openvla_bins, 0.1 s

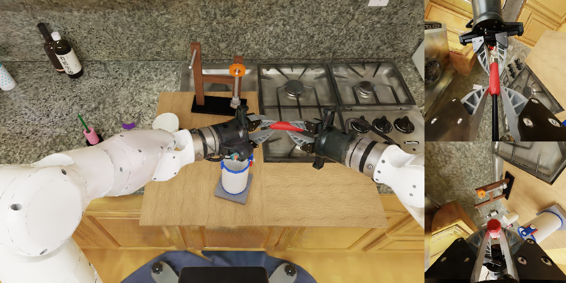R 190 -34 733, -64 -36 68, -2 89 45, 20. L 146 -40 744, 91 -21 35, -3 82 58, 21. Camera 877, -3 -57 -82

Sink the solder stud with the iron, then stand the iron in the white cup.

128 128 128 128 128 128 0 128 129 128 128 128 129 0
